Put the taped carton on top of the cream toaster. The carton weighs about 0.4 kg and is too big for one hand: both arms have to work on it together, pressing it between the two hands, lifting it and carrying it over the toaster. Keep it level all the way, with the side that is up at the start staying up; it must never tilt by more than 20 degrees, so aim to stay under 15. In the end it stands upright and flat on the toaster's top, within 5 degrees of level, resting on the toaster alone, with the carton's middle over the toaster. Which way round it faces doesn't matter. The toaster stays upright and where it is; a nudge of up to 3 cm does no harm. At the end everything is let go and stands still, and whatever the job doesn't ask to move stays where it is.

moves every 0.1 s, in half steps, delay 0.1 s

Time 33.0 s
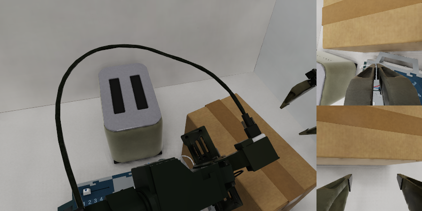C549 R580625344440580501457467584068 L527625315523580555543543420000

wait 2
R500520500 L502520500
R498538500 L502540500
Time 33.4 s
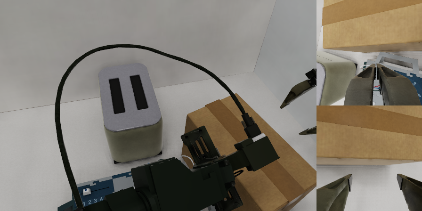C549 R580625344441581502457466584068 L527625316523580556544543421000

R491564494 L505570503
R486584488 L507598504
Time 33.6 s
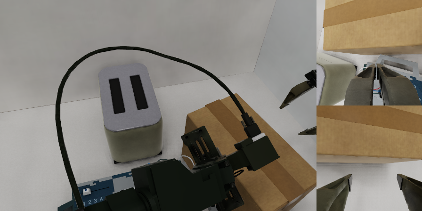C549 R581628345441581503456465583068 L528628316525579557545543421000

R484574488 L506590501497500505500
R475570484 L513582505499500506500
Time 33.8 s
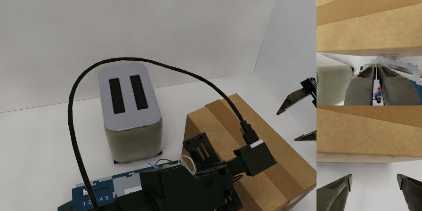C549 R580635344442581503457466584068 L530634317525579556545542421000

R466568479495498503500 L520578511499500506500
R461554476495498503500 L525562515499502506500
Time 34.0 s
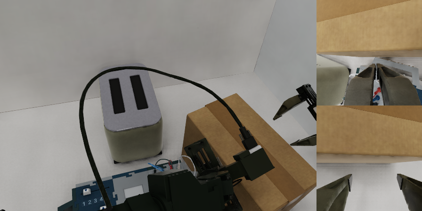C549 R579639343441581504457465584068 L531640318524579556545543421000

R461540476495498503500 L529540515
R461524474493496502500 L528520513
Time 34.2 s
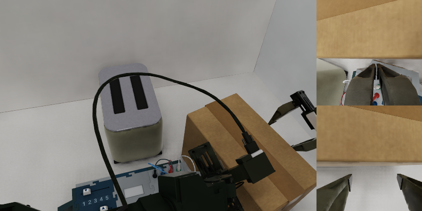C549 R576643342441581503458465584068 L534643319524579556544543421000

R461514474493496502500 L526514511500502502500
R465508475495494505500 L523506506500504500500
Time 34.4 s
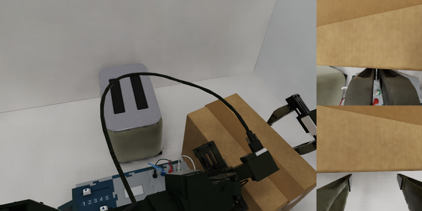C549 R574643341441581502456466583068 L536643320524579557545543421000

R469508476492494506500 L521504499500504498500
R470502478492494506500 L521494499
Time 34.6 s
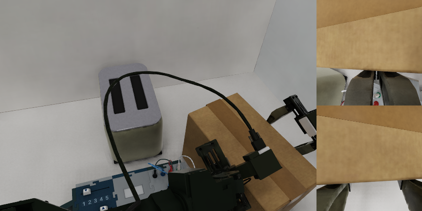C549 R573643341441581502457466583068 L537643321524579556544543421000

R470498480494494507500 L523486499503506497500
R471478483494494507500 L520468501503506497500
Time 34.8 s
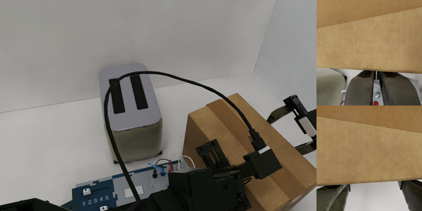C549 R573643341441581503457466583068 L537643321524579556545542421000

R471460483494494507500 L518450500503506497500
R471436483492494506500 L518420500503504495500
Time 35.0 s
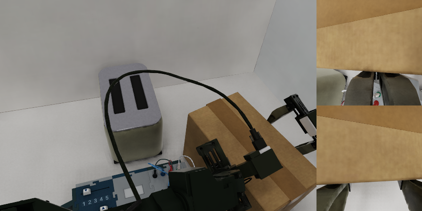C549 R573641340441581503456466583068 L536642320523580556543543421000

R472416487494494507500 L518394500504504493500
R474426487495496505500 L516404500503504495500
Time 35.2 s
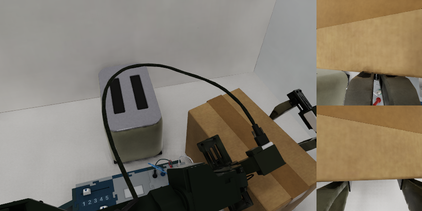C549 R573634340441581502456466583068 L536636321522580556543543421000

R476442488495496505500 L513426499503502495500
R476468488495496505500 L513452499503502495500
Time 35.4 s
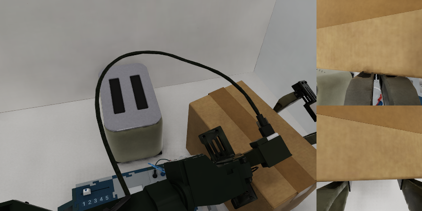C549 R573628340441581503457466583068 L536631321522580556544543421000

R476486490495494505500 L515468499503504495500
R478496490495494505500 L517476498503504495500
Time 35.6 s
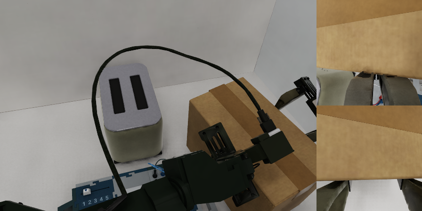C549 R573627340441581502457466583068 L536629321522580556544543421000

R478498490495494505500 L516476500503504495500
R478498490495494505500 L516476502503504495500
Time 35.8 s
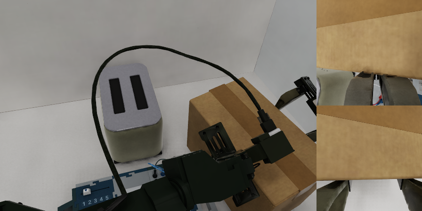C549 R573627340441581502456466583068 L536629321522580555544542421000

R477498492495494505500 L516476500503504495500
R477498492495496505500 L516476502503504495500
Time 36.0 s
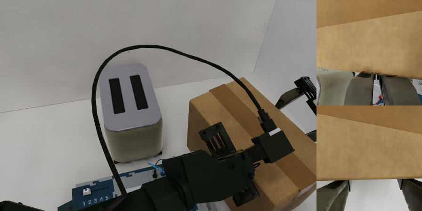C549 R573627340441581502456466583068 L536629320522580555544542421000

R478500490495496505500 L516478502505504495500
R478500490495494505500 L516478500505506495500
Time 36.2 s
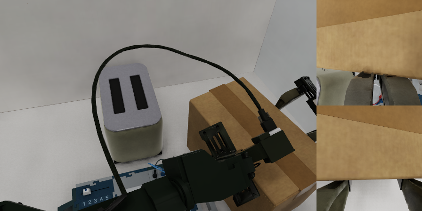C549 R573627340441581502457466584068 L536629321522580555544542421000

R476500490495494505500 L514478501505504495500
R478500490495494505500 L516478502503504495500
R478500490495494505500 L516478500505506495500
R477498492495496505500 L515480499503504495500
R477498492495496505500 L516478500505504495500
R475482492496494507500 L518458500506506493500
R473464491496494507500 L520436501506506491500
R474436489496494507500 L520408501506506491500
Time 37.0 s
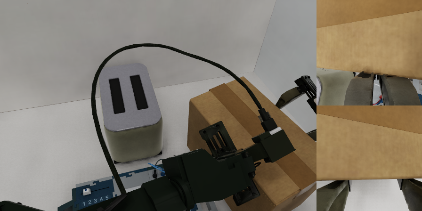C549 R573624340441581502457466583068 L536627321522580555544543421000

R474414489497494505500 L518386502506504491500
R469392492497494505500 L514366503506504493500
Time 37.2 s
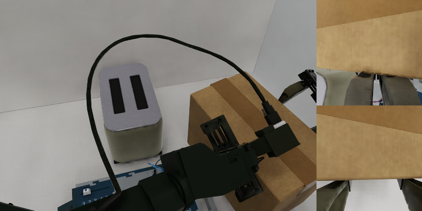C549 R573618340441581503457466583068 L536620321522580556544543421000

R464378495497492505500 L509356504504504493500
R444380509497492505500 L487360517504504493500
